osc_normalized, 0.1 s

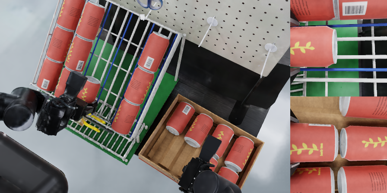R 390 -243 39, 26 -14 -96, -3 -99 13, 64. L 401 216 136, 64 11 -76, 8 -99 -8, 71. Camera 140 -177 1111, 35 21 -91, 51 -86 0

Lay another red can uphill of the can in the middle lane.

[0.007, 0.001, 0.015, 0.000, 0.000, 0.000, 0.55, -0.047, -0.009, 0.050, 0.000, 0.000, -0.003, -0.49]
